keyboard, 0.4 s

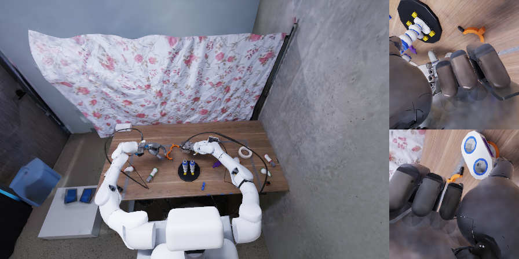R -48 1188 804, 15 74 66, 96 5 -27, 71, tips -54 -115 238, -55 -199 244, -20 -140 138, -1 -142 133, 16 -149 128. L -226 1096 663, 44 76 -48, 17 45 88, 47, tips -90 134 214, -89 195 219, -43 152 124, -25 150 119, -8 162 111. Camera 1284, 1 76 65, 100 -1 0

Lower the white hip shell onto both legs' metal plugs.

R> a3 f14 w9 i1 q1 l2 z3 L> z2
